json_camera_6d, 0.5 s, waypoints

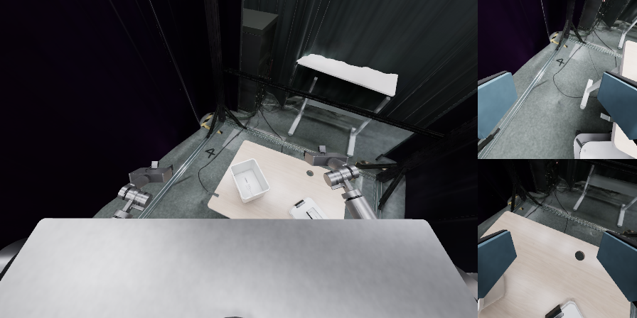R 395 -27 814, 0 -26 97, 100 2 0, 82. L -404 47 824, 0 -26 97, 100 0 0, 82. Base. Camera 989, 1 -53 -85
{"right": {"position": [0.395, -0.027, 0.814], "rotation": [0.018, -0.966, -0.258, 1.000, 0.018, 0.002], "gripper": 0.082}, "left": {"position": [-0.404, 0.047, 0.824], "rotation": [-0.002, -0.966, -0.258, 1.000, -0.001, -0.002], "gripper": 0.082}, "base": [0.000, 0.000, 0.000]}

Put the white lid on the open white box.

{"right": {"position": [0.395, -0.028, 0.814], "rotation": [0.018, -0.966, -0.258, 1.000, 0.018, 0.002], "gripper": 0.082}, "left": {"position": [-0.404, 0.047, 0.824], "rotation": [-0.003, -0.966, -0.257, 1.000, -0.002, -0.002], "gripper": 0.082}, "base": [0.022, 0.011, 0.044]}
